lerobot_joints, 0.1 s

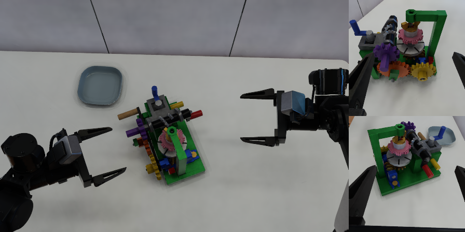R joints 3 107 -97 51 75 -67, 339 -150 237, 7 96 -26, 100 -5 8, 96. L joints -16 75 -43 -12 -47 19, 261 146 213, 41 -88 -23, -91 -42 -1, 96. Camera 71 4 894, 38 1 -93, 3 -100 0
{"right_j1.pos": 3.1, "right_j2.pos": 106.9, "right_j3.pos": -97.0, "right_j4.pos": 51.1, "right_j5.pos": 74.7, "right_j6.pos": -67.3, "right_grip.pos": 98, "left_j1.pos": -16.3, "left_j2.pos": 75.4, "left_j3.pos": -43.1, "left_j4.pos": -12.1, "left_j5.pos": -46.7, "left_j6.pos": 19.3, "left_grip.pos": 99}

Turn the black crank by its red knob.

{"right_j1.pos": 2.7, "right_j2.pos": 104.7, "right_j3.pos": -95.2, "right_j4.pos": 49.6, "right_j5.pos": 75.4, "right_j6.pos": -63.7, "right_grip.pos": 100, "left_j1.pos": -16.3, "left_j2.pos": 75.4, "left_j3.pos": -43.1, "left_j4.pos": -12.1, "left_j5.pos": -46.7, "left_j6.pos": 19.3, "left_grip.pos": 100}
